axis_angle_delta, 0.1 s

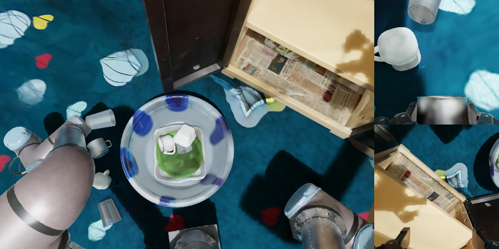R 376 -274 622, 47 3 -88, -2 100 3, 87. L 345 680 42, -29 -13 -95, -48 88 3, 72. Camera 209 219 1101, 24 -4 -97, -14 -99 0

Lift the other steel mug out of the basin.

right gripper: 8.8
left position: 0.1 0.1 -0.3; rotation: 0.92 -0.23 -0.30 0.2; gripper: 3.3
